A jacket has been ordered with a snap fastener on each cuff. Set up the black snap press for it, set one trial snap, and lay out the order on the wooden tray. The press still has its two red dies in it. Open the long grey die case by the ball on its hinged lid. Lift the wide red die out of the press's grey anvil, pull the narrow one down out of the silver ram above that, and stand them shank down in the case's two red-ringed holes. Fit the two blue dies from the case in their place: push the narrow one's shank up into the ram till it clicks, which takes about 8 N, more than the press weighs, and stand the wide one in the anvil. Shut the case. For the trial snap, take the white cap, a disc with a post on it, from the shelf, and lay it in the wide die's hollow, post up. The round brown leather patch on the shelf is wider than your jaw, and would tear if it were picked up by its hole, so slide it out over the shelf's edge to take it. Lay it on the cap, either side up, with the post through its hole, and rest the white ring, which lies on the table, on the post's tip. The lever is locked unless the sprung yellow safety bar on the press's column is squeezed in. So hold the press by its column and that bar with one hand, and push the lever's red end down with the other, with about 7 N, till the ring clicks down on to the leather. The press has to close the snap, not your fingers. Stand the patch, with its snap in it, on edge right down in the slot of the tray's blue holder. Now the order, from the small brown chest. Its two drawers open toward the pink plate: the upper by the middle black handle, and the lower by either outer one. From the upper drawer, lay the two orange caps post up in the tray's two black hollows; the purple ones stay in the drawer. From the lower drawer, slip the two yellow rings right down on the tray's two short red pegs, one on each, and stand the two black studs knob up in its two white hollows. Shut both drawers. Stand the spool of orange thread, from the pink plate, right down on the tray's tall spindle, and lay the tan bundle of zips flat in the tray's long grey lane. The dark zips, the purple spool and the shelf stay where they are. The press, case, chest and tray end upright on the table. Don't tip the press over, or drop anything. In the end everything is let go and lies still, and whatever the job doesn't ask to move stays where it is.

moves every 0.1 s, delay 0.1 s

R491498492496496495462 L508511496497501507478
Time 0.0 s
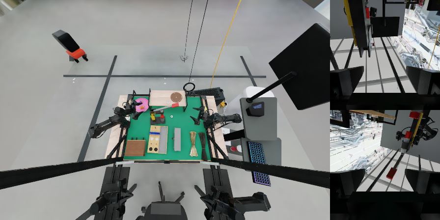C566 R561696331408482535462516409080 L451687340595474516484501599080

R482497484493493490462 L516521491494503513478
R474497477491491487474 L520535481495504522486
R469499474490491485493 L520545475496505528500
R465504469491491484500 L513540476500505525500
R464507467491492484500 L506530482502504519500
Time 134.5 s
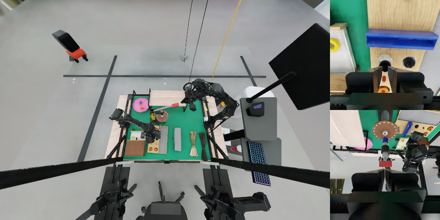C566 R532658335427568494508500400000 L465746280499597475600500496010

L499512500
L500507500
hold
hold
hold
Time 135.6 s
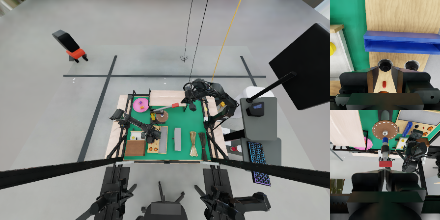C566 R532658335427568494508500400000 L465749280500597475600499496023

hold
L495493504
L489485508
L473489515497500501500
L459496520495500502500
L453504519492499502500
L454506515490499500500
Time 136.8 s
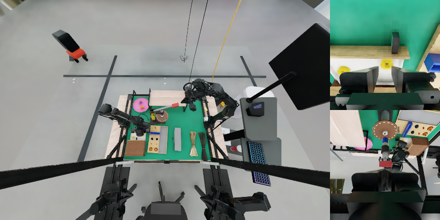C566 R532658335427568494508500400000 L439748291499591459600500498023

hold
hold
L501508499500500499515
L501516497500500499515
L500513498500500500509
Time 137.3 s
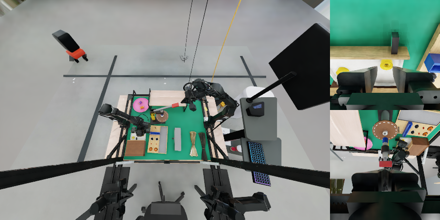C566 R532658335427568494508500400000 L439751290500591459600499498036

L500505500
hold
hold
hold
hold
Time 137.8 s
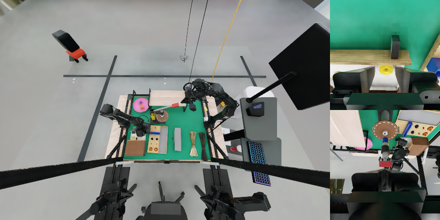C566 R532658335427568494508500400000 L439752290500591459600500498037

L500500500500500500477
L500500500500500500477
L500500500500500500485
L500500500500500500489
L499500500500500500489
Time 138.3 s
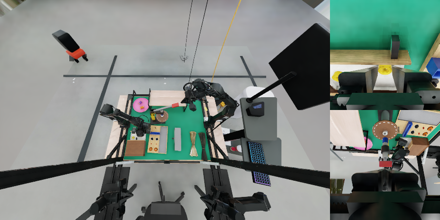C566 R532658335427568494508500400000 L439752290500591459600499498026

L500500500500500500489
L500496500
L500491500
L510482496
L519476493
L537478484
L547484477
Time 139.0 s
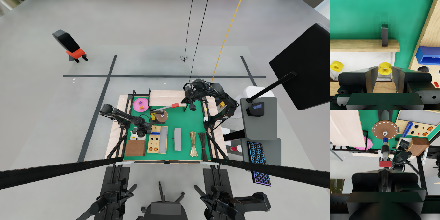C566 R532658335427568494508500400000 L446744287499591459600500498026

L553490471
L552494470500501499490
L549499468
L546501468499501499490
L534503474
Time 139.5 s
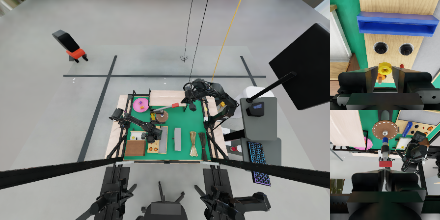C566 R532658335427568494508500400000 L471743271499591459600499496026

L524503480
L511502490
L504500497
hold
hold
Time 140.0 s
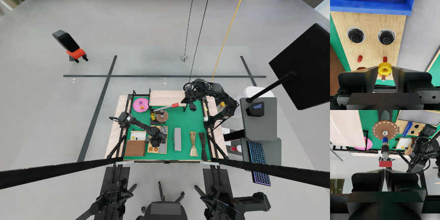C566 R532658335427568494508500400000 L477744266499591459600500497026

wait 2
L500505500
L500510499500500499490
L500513500
L500512500
L500506500
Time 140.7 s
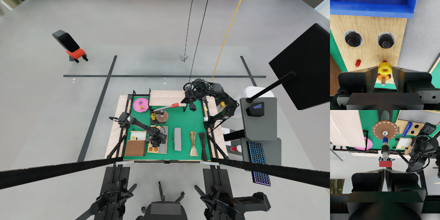C566 R532658335427568494508500400000 L477748266500591459600499497026

L500503501
L500500500
hold
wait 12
L500499500500500500514
L501500501500500500513
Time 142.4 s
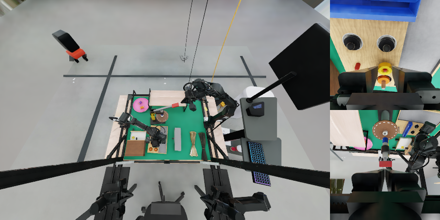C566 R532658335427568494508500400000 L477749266500591459600499497026

L500500500500500500510
hold
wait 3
L494490505
L488480510
L470475520501499500500
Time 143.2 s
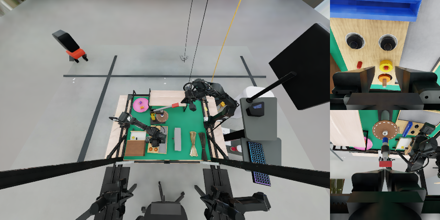C566 R532658335427568494508500400000 L475745268500591459600499497037

L455477527
L446482530501499501500
L444487530
L442495529502499501500
L441499527
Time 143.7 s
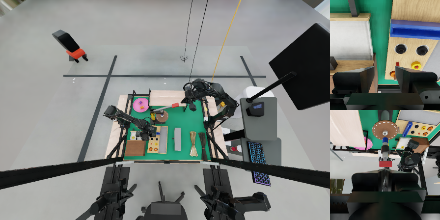C566 R532658335427568494508500400000 L450736283500592461600499499037

L439508521
L439515516501500501500
L443524505
L447528496500500500500
L463523486498500500500
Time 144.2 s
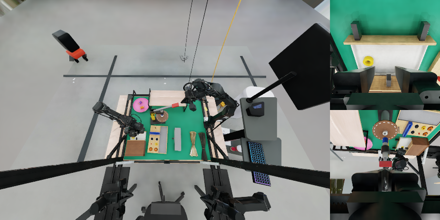C566 R532658335427568494508500400000 L421744288500592462600499498037

L477515481497500500500
L491506487
L497502496
hold
hold
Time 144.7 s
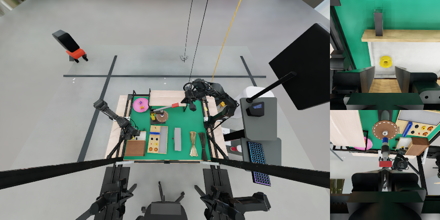C566 R532658335427568494508500400000 L415747284500591459600499499037

hold
hold
L500509499
L500518499
L499514500
L500504500
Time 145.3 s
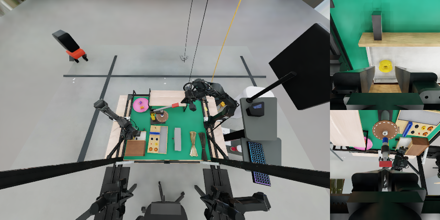C566 R532658335427568494508500400000 L415752283501591459600499498037

hold
hold
hold
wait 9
L500500500500500500477
L500500500500500500477
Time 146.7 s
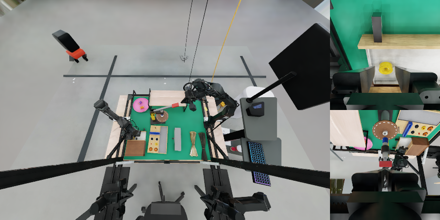C566 R532658335427568494508500400000 L415752284500591459600499498029

L500500500500500500485
L500500499500500500489
L500500500500500500489
L500500500500501500489
L500495500
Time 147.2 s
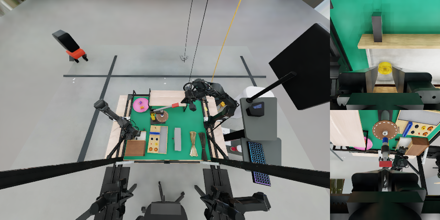C566 R532658335427568494508500400000 L415752283500591459600499498026

L500489500
L513484506501500499490
L526482514502500498490
L541483522502502498490
L549484525502504498490
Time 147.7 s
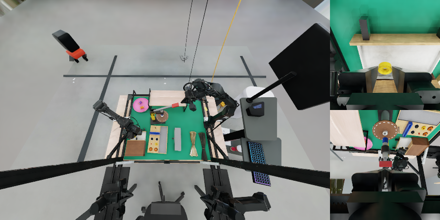C566 R532658335427568494508500400000 L422746287501592461600498498026

L556486510500507499490
L558486493499509500490
L556491476498510500490
L552497467498511501490
L545505459498511501490
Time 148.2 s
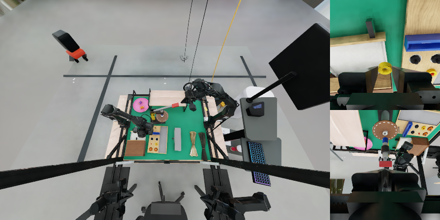C566 R532658335427568494508500400000 L450740286496592461599498484026

L540508455498510501490
L526510462499508501490
L517508472499505500490
L507505487
L503501495
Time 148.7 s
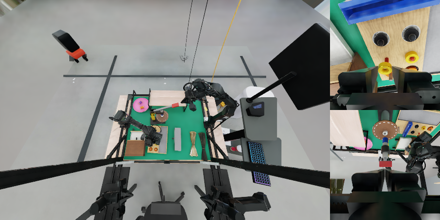C566 R532658335427568494508500400000 L464744267490591460596498471026

hold
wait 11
L500505500
L500510500
L499513500
L500512500
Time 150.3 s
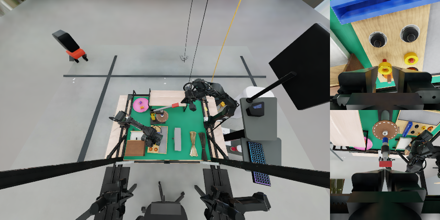C566 R532658335427568494508500400000 L464747267490591460596498471026

L500507501
L499503500
hold
hold
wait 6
L501500500501500500514
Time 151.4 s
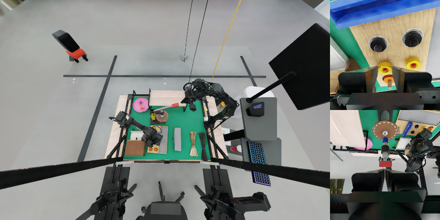C566 R532658335427568494508500400000 L464749267489591460596498471026

L500501500500501500510
L500500500500500500507
hold
hold
hold
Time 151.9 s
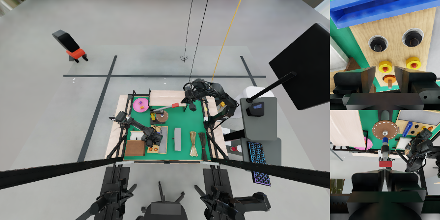C566 R532658335427568494508500400000 L464749267489591460596498471035

L499490508501499500500
L497480515501498499500
L489477533504494499500
L480478547506491499500
L472489554507489499500
L468499554507489499500
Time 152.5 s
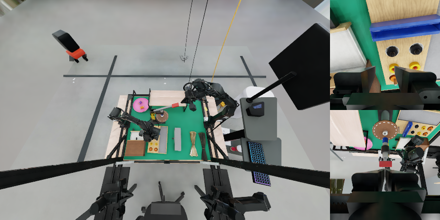C566 R532658335427568494508500400000 L457739285495594466598498482035

L465513548507489500500
L464521544507489501500
L472526526505492501500
L481526510503496501500
L492517484497499500500
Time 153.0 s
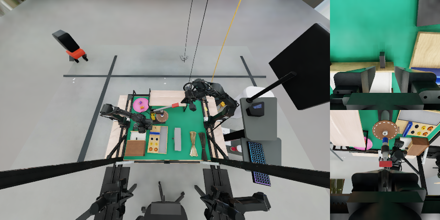C566 R532658335427568494508500400000 L443748302500597475600499496035

L498508467492499500500
L499502457490500500500
L500500455489500500500
L499501463491500501500
L499501470493499501500
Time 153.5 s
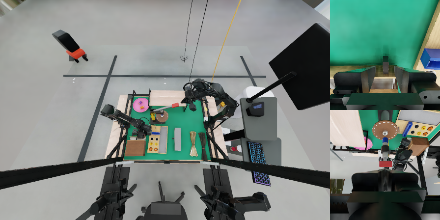C566 R532658335427568494508500400000 L442750283500592460600499497035

L500500480497499500500
L500500485
L500500492
L500500497
hold
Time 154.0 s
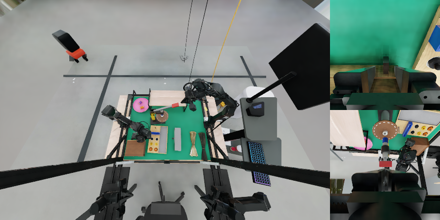C566 R532658335427568494508500400000 L442751277500591458600499498035

hold
L500490509499500500509
L500480518499499500509
L498475537499491500506
L494477551498483500500
L487481558497475499500
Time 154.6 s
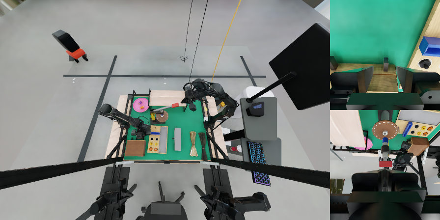C566 R532658335427568494508500400000 L442743287504590457600499506043

L481484558497472499500
L485492555496468498500
L492497553496464497500
L500502553496461496500
L506505554496460495500
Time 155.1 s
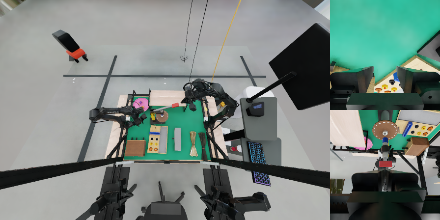C566 R532658335427568494508500400000 L436738318534586462578497563043

L507507558496459494500
L506507561497459493500
L501507564497460492500
L496508566497460492500
L488508566497462492500
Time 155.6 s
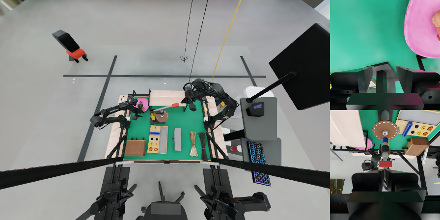C566 R532658335427568494508500400000 L438741349562578493517496598043

L482507564498464492500
L481504548499472493500
L483504533499480495500
L491502516499490498500
L496501505500496500500
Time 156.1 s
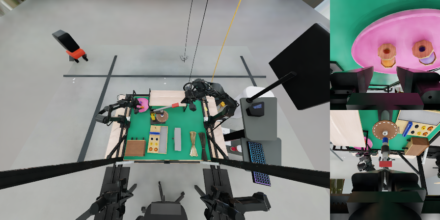C566 R532658335427568494508500400000 L431744370567572520473499596043

hold
hold
hold
hold
L502509501499500499500
L505517501
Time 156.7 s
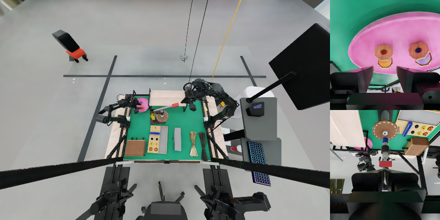C566 R532658335427568494508500400000 L431745370566572519473499596043

L505520501
L504518501
L502511501
L501504500
hold
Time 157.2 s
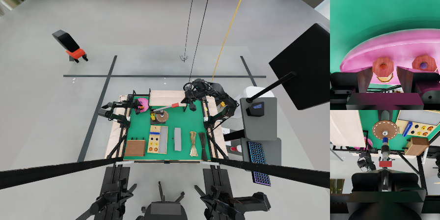C566 R532658335427568494508500400000 L433752371567572519473500596043

hold
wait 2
L500500500500500500475
L500500500500500500475
L500500500500500500483
L500500500500500500489
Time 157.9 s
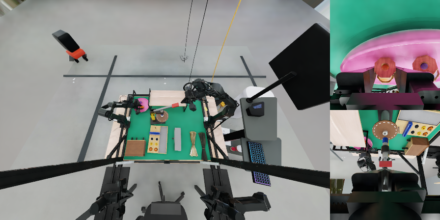C566 R532658335427568494508500400000 L433752371567572519473500596030

L500500500500500500489
L500499500500500500489
L500487499501501500490
L501474499
L509474489509513506490
L516482479516525512490
L517489474521532514490
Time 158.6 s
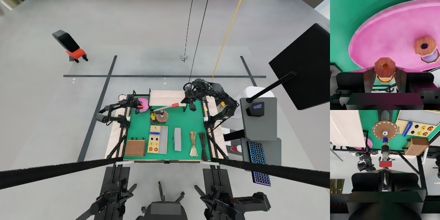C566 R532658335427568494508500400000 L436743366564575516490487599030

L515492473521532513490
L513493473522532512490
L511493472522532511490
L509492473522532510490
L507491473522533509490
